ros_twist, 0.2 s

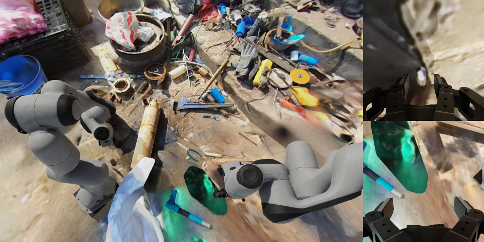R -83 -162 307, 2 -1 -100, 27 -96 1, 85. L 345 506 27, 48 27 -84, -28 95 14, 36. Camera -229 26 1253, 45 1 -89, 0 -100 -1

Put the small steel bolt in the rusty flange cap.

right_twist: {linear: {x: 0.000, y: 0.000, z: 0.000}, angular: {x: 0.00, y: 0.00, z: 0.00}}
right_gripper: {position: 0.085}
left_twist: {linear: {x: 0.002, y: 0.003, z: -0.006}, angular: {x: 0.00, y: 0.02, z: 0.04}}
left_gripper: {position: 0.000}
